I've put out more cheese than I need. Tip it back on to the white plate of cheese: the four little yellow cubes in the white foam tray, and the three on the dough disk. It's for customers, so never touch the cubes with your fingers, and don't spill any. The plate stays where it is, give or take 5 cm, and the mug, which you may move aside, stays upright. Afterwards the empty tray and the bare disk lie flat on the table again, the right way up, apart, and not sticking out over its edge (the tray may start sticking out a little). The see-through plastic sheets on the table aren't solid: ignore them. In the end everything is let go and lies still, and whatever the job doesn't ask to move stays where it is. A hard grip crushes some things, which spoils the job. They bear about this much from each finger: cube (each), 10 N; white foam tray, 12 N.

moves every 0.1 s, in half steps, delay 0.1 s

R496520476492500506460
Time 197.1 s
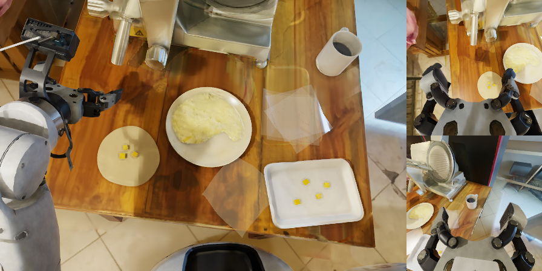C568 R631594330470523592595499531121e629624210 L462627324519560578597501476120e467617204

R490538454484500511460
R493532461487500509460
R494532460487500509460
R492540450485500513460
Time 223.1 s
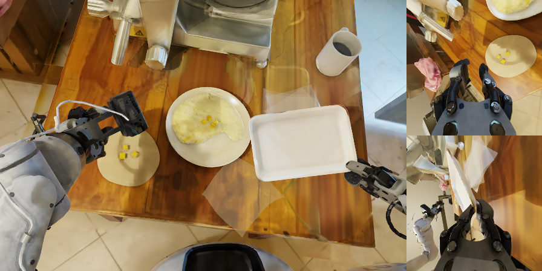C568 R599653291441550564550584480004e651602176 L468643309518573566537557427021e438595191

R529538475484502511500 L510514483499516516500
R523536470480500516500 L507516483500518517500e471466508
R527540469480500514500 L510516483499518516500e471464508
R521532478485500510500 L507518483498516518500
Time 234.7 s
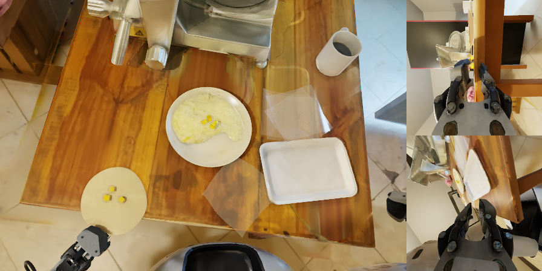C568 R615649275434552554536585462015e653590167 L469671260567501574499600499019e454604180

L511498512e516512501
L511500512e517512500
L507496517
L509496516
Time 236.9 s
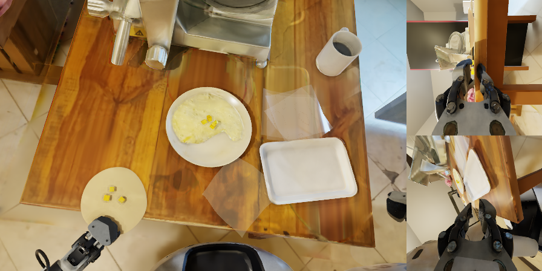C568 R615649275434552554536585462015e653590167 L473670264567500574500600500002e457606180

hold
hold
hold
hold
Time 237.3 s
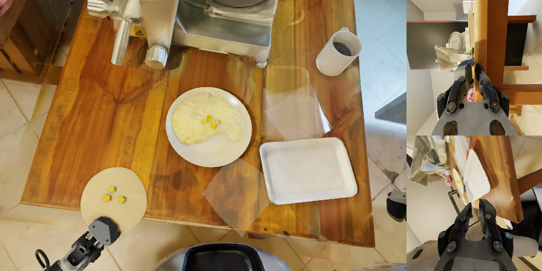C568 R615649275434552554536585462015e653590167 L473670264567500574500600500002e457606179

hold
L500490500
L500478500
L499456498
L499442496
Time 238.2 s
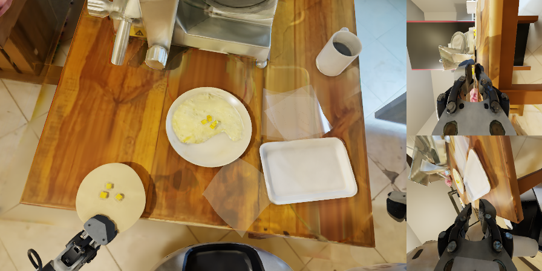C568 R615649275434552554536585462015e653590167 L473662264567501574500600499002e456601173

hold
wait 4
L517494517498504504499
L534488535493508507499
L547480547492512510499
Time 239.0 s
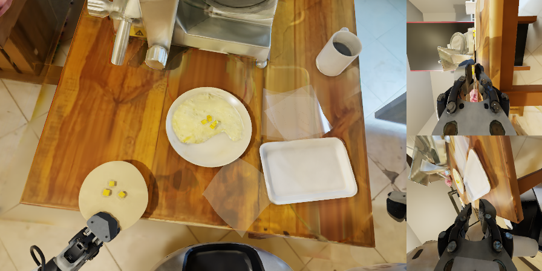C568 R615649275434552554536585462015e653590167 L476661268569504572497600497002e456601173

L553482548491514511499
L545484540494510509499e502504506
L544480543496510508499e498506511
L547480550492510510499
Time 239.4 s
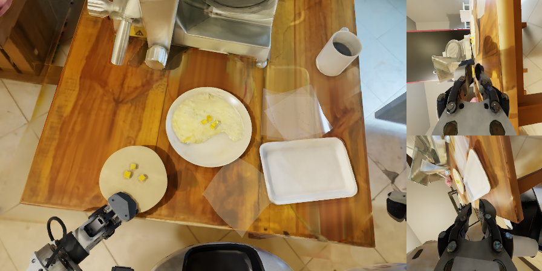C568 R615649275434552554536585462015e653590167 L485659276573514566489599491002e455601174

L545480547494512509499
L546480546494512509499
L550484551492510510499
L546480546496510508499
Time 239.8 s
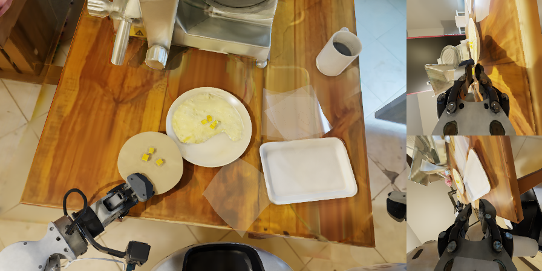C568 R615649275434552554536585462015e653590167 L493656286577524560481597485002e452602179

L546478541492510510499e462492541
L545478544490510514499e451486549
L541476535490510517499
L531478524490508517499
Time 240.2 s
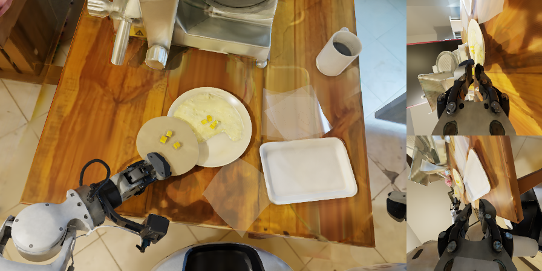C568 R615649275434552554536585462015e653590167 L501652294577535553471593479002e446601186

L522476514490504517499
L514476510491502518499e455468526
L513476505489502520499e448460531
L514478503488504521499
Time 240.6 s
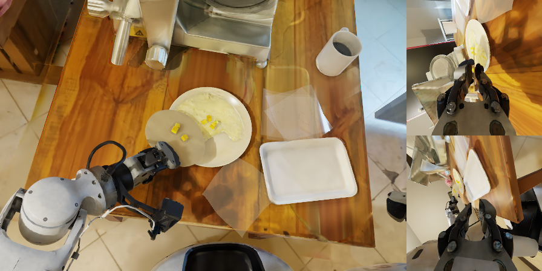C568 R615649275434552554536585462015e653590167 L504649297572550549459587471002e440597191

L519472506486502522499
L517468510487502524499
L521460512485502525499e470480562
L522460514485502527499e471480578
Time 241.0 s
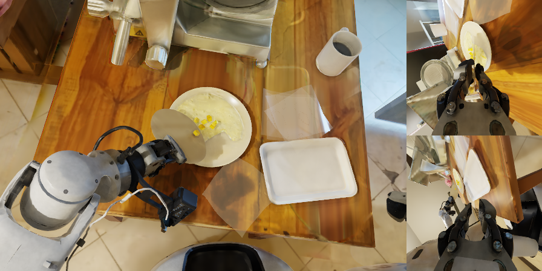C568 R615649275434552554536585462015e653590167 L507644298562567541446575461002e435594199

L515472511494504516499
L510484508
hold
hold
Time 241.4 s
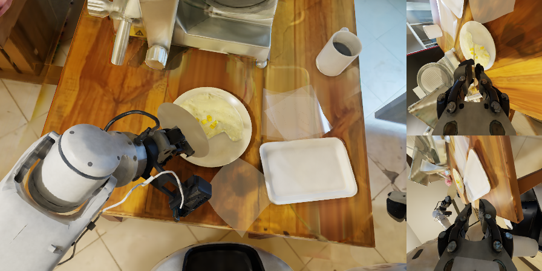C568 R615649275434552554536585462015e653590167 L509640299558572538440570460002e432591205

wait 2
L478512493504500492499
L455520485510500486499
L431536475510498483499
L429536471511498480499
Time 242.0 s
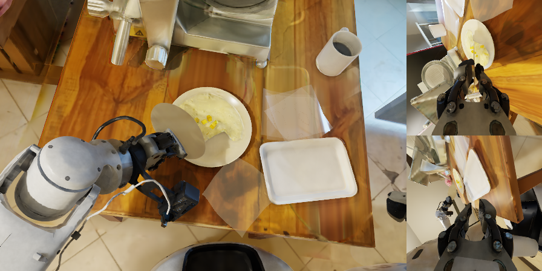C568 R615649275434552554536585462015e653590167 L503641297565562543447578467002e431588199

L434536475507496485499e493472459
L435536477509498484499e497480468
L432534476511498480499
L436536478507496483499
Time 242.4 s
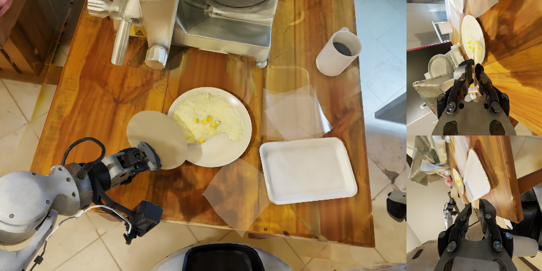C568 R615649275434552554536585462015e653590167 L491647293573549548459587474002e430585191

L440538481509498484499
L444536483510498483499
L445538484509496484499
L470524492504498492499
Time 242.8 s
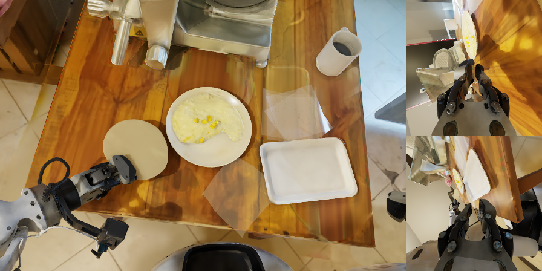C568 R615649275434552554536585462015e653590167 L480653289578536551470593480002e433588189

L478522496503498493499
L481520496506500491499
L477526494504498492499
L481520496504498495499
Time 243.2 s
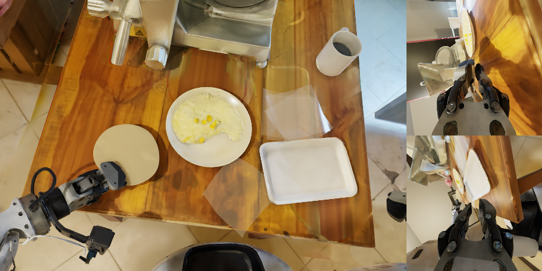C568 R615649275434552554536585462015e653590167 L476657288579530553475595483002e435591190

L489512498
L494512499
L497514499
L497516499501500497499
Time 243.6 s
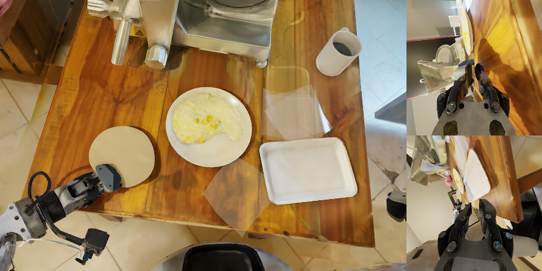C568 R615649275434552554536585462015e653590167 L474660288580529553476596484002e436594191

L499516498
L497514499
L497510499
L499506498
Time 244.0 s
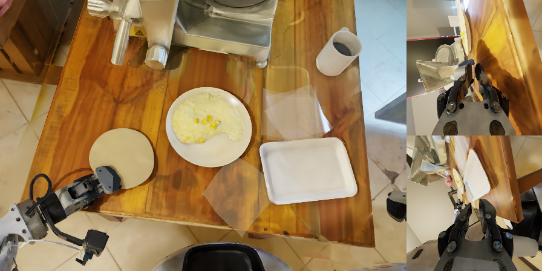C568 R615649275434552554536585462015e653590167 L474662287580528553477596484002e438595192

hold
hold
hold
L503506501494500509529
L504508502488500518529
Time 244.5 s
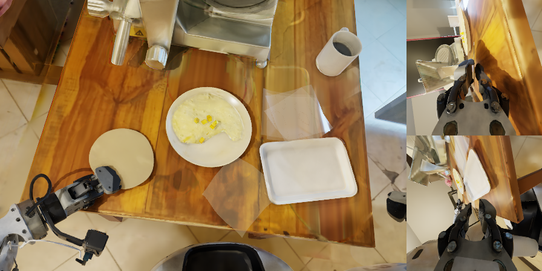C568 R615649275434552554536585462015e653590167 L474663288579531553475595483008e437594192

L508506502484502526522
L509508503480502531505
L509506503478502532500
L509504503480502531500
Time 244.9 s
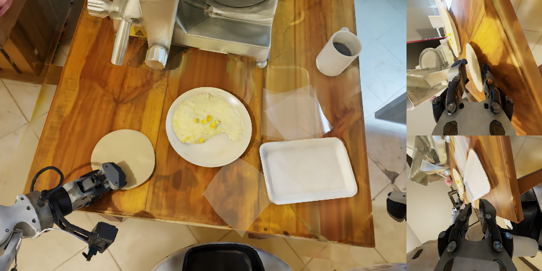C568 R615649275434552554536585462015e653590167 L475666288570554547456584469029e432588192

L506502501483502529500
L502502496484502526500
L485500481490502517500e474456511
L466496472496502508500e475450503
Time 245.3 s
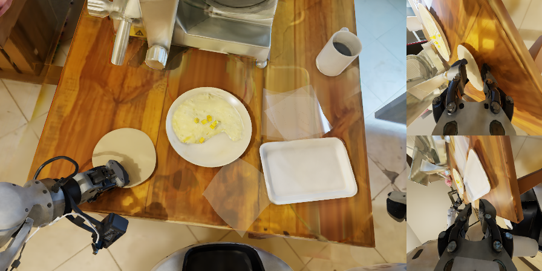C568 R615649275434552554536585462015e653590167 L474666288560569540442572461029e428581193

L455482463
L452462465
L454434469
L457418466
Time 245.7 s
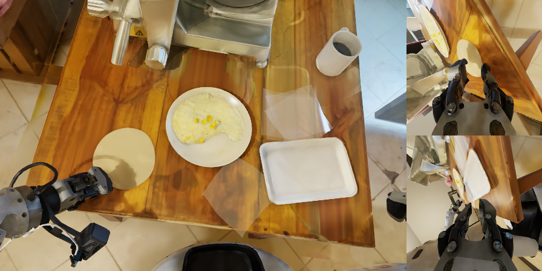C568 R615649275434552554536585462015e653590167 L465659282559571539441571460029e424571191

L476446480
L490484492
L501500497
hold
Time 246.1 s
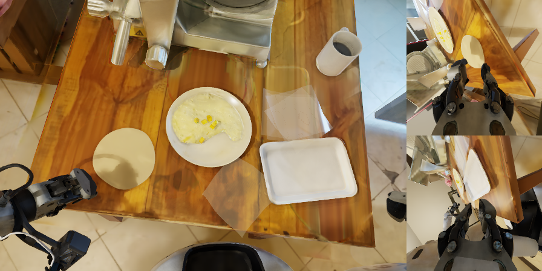C568 R615649275434552554536585462015e653590167 L462652280559571539441570461029e424565187

hold
hold
hold
hold
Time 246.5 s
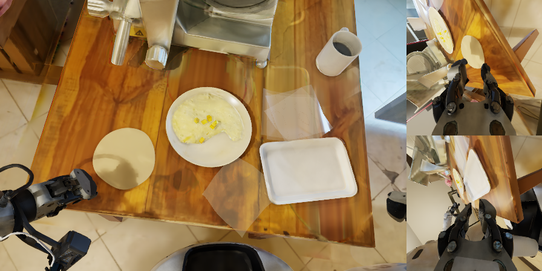C568 R615649275434552554536585462015e653590167 L462652279559571539441570461029e424565187

hold
hold
hold
hold
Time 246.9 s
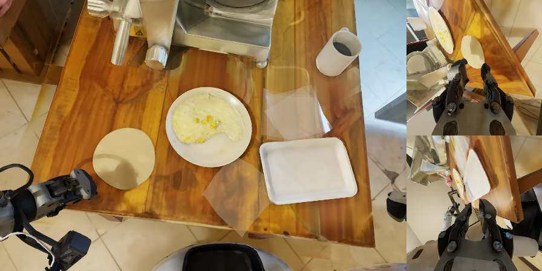C568 R615649275434552554536585462015e653590167 L462652279559571539441570461029e424565187

hold
hold
hold
hold
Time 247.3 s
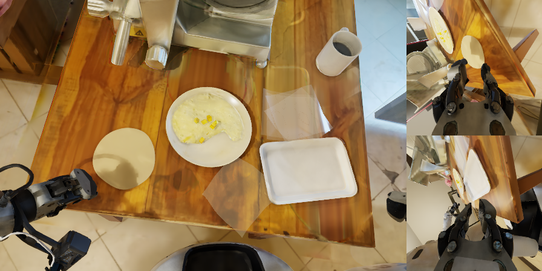C568 R615649275434552554536585462015e653590167 L462652279559571539441570461029e424565187

done
